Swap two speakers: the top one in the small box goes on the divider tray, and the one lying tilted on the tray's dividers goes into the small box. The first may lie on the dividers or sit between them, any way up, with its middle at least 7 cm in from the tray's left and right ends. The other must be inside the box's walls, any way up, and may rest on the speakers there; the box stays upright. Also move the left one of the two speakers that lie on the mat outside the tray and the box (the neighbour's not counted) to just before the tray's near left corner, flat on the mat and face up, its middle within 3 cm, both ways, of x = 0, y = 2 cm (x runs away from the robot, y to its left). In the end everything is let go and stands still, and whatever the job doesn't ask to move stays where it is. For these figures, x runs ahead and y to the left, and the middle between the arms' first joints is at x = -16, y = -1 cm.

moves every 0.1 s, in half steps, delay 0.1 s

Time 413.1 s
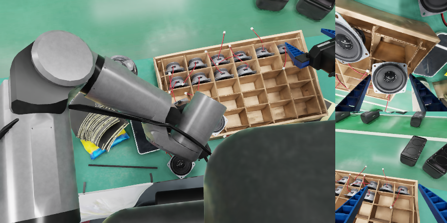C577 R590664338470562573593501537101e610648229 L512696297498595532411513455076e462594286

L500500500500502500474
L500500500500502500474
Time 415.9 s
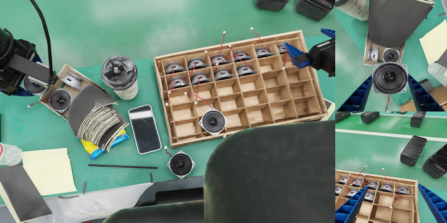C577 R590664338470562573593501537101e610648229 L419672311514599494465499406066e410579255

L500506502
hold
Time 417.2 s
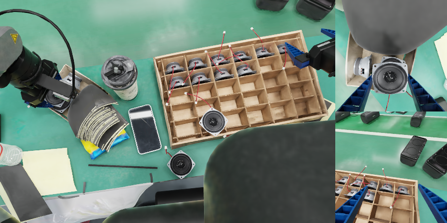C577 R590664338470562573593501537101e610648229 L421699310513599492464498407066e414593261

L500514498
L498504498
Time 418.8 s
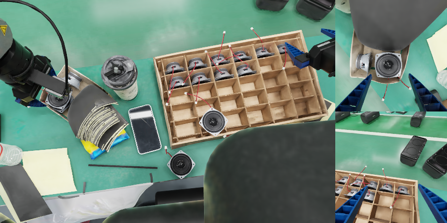C577 R590664338470562573593501537101e610648229 L419688310512599491464496407074e413588259

L493418515
L498446512
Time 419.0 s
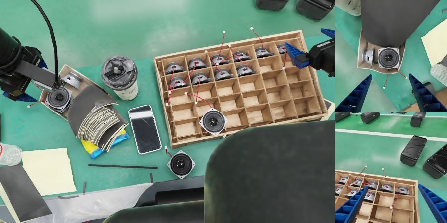C577 R590664338470562573593501537101e610648229 L418678311512599491464496407074e412583258

L501474506
L505490507
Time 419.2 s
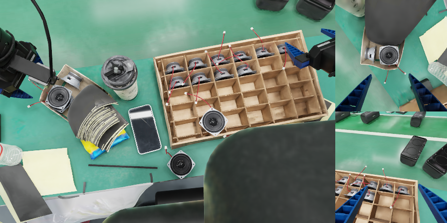C577 R590664338470562573593501537101e610648229 L417674312512599492464496407074e412581257

L503496505
L503496505
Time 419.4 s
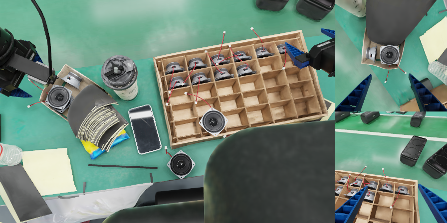C577 R590664338470562573593501537101e610648229 L417674312512599492464497407074e412581257

L503496505
L503498505
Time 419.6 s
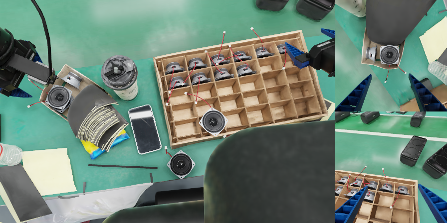C577 R590664338470562573593501537101e610648229 L417674312512599492464497407074e412581257

L502498502
hold
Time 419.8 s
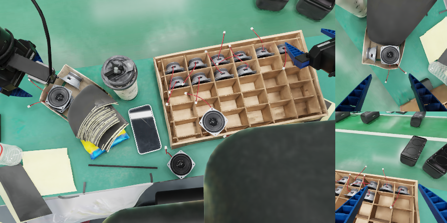C577 R590664338470562573593501537101e610648229 L417673312513599492464497407074e412581257

hold
hold
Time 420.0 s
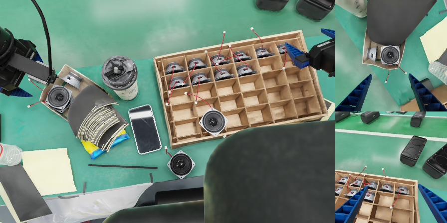C577 R590664338470562573593501537101e610648229 L418673312513599492464497407074e412581257

hold
hold
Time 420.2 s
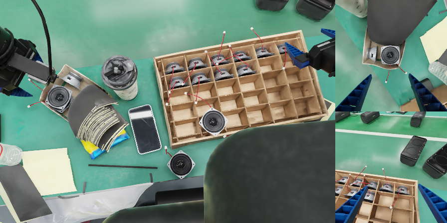C577 R590664338470562573593501537101e610648229 L418673312513599492464497407074e412581257

hold
hold
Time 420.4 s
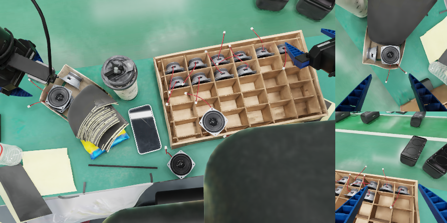C577 R590664338470562573593501537101e610648229 L418673312513599492464497407074e412581257

done
